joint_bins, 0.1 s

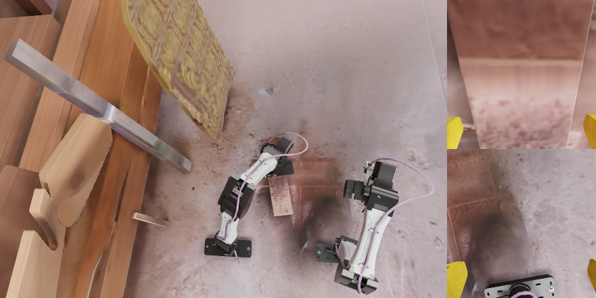R joints -18 63 80 -87 -3 -7, 190 -282 264, 32 -5 -95, -17 -99 -1, 94. L joints -31 115 83 -55 0 -41, 325 28 47, 4 -3 -100, 17 -99 4, 94. Camera -120 0 1420, 37 18 -91, 7 -98 -17

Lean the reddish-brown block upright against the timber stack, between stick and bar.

128 128 128 128 128 128 255 128 132 129 128 128 127 255
